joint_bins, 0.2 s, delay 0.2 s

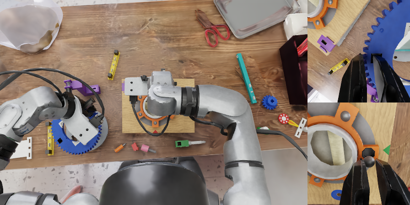R joints -86 -20 69 0 20 86 40, 309 -9 102, 26 3 -97, 96 -6 26, 13. L joints -87 96 -84 -14 -5 -31 -59, 235 172 158, 9 -29 -95, -54 79 -29, 12. Camera 106 9 737, 24 -1 -97, -5 -100 0

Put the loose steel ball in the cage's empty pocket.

131 130 129 133 126 124 127 0 128 128 128 128 128 128 128 0
